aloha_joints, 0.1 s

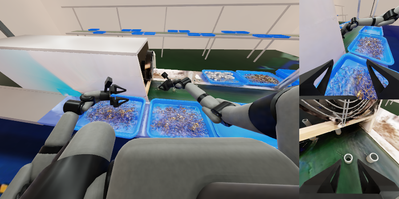R joints -31 17 -25 -74 11 27 -39, 682 -49 26, 48 65 -59, 80 -60 0, 43. L joints 28 52 39 -134 45 20 -71, 439 204 149, 33 -91 -26, -94 -34 0, 89. Torso joints 529. Base. Camera 62 57 501, 69 0 -72, 0 -100 0
[0.480, 0.916, 0.682, -2.342, 0.780, 0.353, -1.245, 0.99, -0.537, 0.293, -0.433, -1.294, 0.188, 0.479, -0.679, 0.48, 0.529, 0.000, 0.000, 0.000]

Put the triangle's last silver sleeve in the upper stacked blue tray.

[0.480, 0.916, 0.682, -2.342, 0.780, 0.353, -1.245, 0.99, -0.545, 0.250, -0.433, -1.236, 0.160, 0.452, -0.682, 0.50, 0.529, 0.000, 0.000, 0.001]
